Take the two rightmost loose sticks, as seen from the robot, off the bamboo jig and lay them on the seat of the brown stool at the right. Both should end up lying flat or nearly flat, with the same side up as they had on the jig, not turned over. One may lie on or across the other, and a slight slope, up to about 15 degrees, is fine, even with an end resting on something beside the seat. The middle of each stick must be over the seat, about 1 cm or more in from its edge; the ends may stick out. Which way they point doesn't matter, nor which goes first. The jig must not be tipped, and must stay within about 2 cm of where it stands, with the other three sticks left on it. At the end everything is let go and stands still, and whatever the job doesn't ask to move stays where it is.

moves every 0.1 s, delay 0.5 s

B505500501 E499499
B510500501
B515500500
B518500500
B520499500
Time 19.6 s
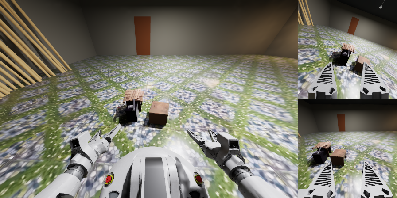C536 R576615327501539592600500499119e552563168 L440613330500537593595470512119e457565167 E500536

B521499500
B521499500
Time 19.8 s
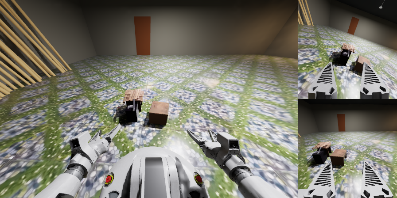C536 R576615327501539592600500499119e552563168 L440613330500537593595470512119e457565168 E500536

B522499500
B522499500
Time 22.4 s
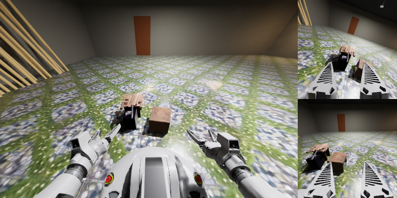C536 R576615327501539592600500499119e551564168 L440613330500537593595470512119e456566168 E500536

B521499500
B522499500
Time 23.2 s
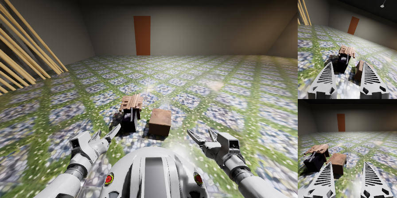C536 R573614328501539592600500499119e549563169 L437612330500537593595470512119e455565168 E500536

B521498500
B521499500
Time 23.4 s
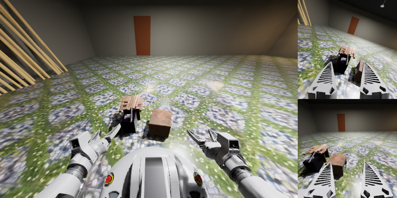C536 R572613328500539592600500500119e548562169 L436611330500537593594470512119e453564168 E500536

B522499500
B522499500
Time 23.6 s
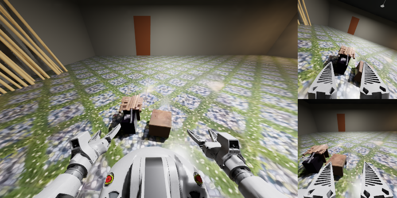C535 R576613328501539592600500499119e552562169 L440611331500537593594470512119e458564168 E500536

B522498500
B522498500
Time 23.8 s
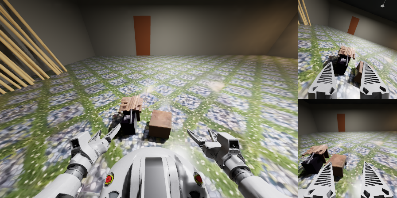C536 R576615328501539592600500499119e551564169 L439613331500537593595470512119e457565169 E500536

B522498500
B521498500
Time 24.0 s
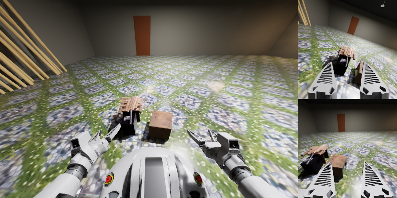C536 R574612328502539592600500498119e548561169 L438610332501537593595470511119e453563170 E500536

B521498500
B521498500
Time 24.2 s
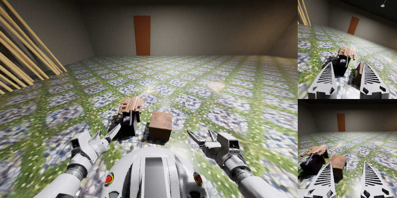C536 R575616331501539592600500499119e550565171 L439614333500537593595470512119e456566171 E500536

B521498500
B522499500
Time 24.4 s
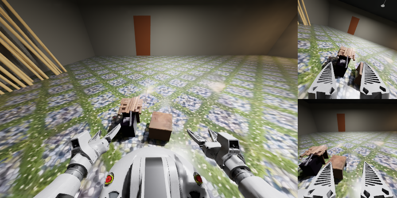C536 R576614323501539592600500498119e550563164 L439612326501537593595470511119e456565164 E500536

B522499500
B522499500
